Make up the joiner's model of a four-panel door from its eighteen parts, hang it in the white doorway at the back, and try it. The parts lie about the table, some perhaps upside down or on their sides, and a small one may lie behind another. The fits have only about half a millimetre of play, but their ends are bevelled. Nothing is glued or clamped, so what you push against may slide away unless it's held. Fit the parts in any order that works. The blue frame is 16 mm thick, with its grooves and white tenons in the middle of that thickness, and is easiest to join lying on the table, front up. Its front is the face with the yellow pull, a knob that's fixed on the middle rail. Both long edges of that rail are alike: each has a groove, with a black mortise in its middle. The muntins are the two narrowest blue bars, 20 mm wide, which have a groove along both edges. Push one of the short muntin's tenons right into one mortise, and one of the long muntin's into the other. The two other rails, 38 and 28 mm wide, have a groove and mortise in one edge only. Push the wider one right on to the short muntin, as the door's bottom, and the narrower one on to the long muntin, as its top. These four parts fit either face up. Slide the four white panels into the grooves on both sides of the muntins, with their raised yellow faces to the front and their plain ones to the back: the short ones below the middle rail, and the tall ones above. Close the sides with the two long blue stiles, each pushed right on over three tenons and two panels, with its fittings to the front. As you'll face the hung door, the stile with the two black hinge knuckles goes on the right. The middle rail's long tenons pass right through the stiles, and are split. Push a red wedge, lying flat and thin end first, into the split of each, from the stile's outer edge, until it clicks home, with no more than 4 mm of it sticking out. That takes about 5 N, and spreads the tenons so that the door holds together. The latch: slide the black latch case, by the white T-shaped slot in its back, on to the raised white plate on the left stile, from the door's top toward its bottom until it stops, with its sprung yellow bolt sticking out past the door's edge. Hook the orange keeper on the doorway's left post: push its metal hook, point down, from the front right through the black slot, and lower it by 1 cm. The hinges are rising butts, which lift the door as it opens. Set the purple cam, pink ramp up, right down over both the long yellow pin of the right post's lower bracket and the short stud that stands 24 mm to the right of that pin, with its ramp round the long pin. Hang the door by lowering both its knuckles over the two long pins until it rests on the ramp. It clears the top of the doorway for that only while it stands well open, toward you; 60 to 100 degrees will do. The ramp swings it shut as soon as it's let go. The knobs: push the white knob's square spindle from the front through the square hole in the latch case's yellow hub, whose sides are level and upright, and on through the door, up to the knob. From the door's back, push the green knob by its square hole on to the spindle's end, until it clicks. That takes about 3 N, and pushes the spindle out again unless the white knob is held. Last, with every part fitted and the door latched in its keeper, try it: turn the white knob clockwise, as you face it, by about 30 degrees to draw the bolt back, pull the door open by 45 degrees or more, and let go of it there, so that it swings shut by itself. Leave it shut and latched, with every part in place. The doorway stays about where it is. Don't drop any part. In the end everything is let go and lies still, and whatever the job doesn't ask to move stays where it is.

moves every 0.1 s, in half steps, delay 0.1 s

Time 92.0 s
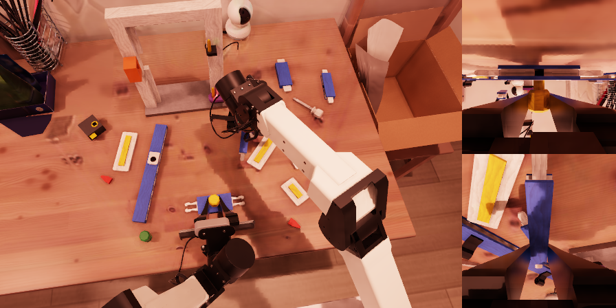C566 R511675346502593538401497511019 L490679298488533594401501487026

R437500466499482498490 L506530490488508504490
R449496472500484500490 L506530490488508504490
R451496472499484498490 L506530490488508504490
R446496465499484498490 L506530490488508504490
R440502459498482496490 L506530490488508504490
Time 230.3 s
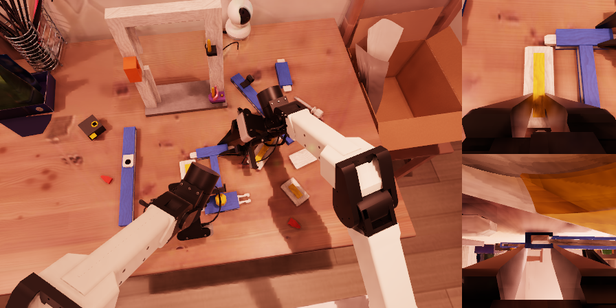C566 R493685334417554485519501402028 L475684308491586550598500518015

R498506488 L504502503
R498506488 L504502500
R496504488 L506502499
R498504488 L507502501
R498506488 L507504501
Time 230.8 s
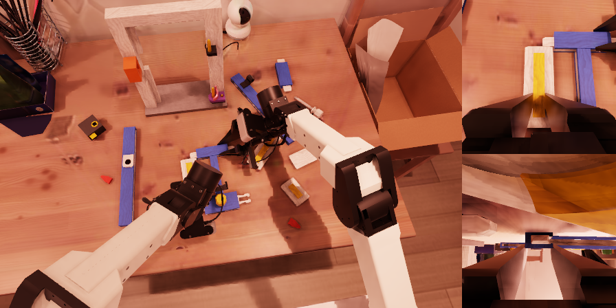C566 R493685334417554485519501402028 L476683309490586550598500520015

R498506488 L507504501
R496504488 L506502499
R498506488 L506502499
R498506488 L504502500
R496504488 L504502500
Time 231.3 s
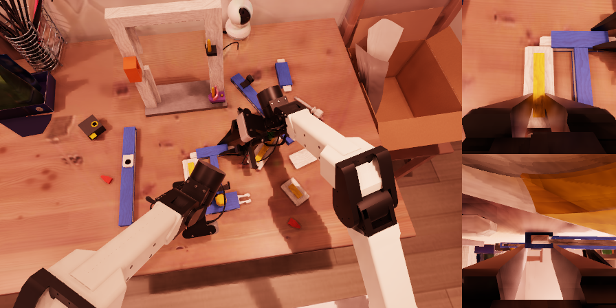C566 R493685334417554485519501402028 L477684309490586549598500520015

R498506488
R498506488
R498506488
R496504488
R496504488
R498506488
R498504488
R498504488 L505500502500500500509
R498506488 L512500501
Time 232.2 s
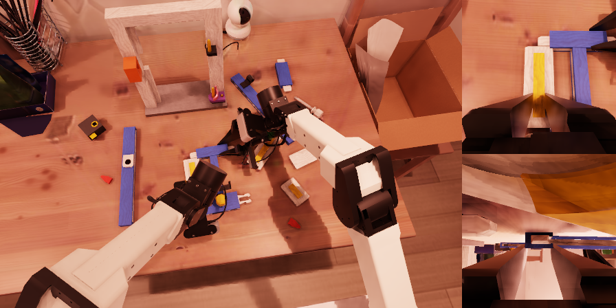C566 R493685334417554485519501402028 L478684310490586549598500520015

R498506488 L510500502
R496504488 L510500502
R498506488 L511500503
R498506488 L510500502
R498504488 L510500502
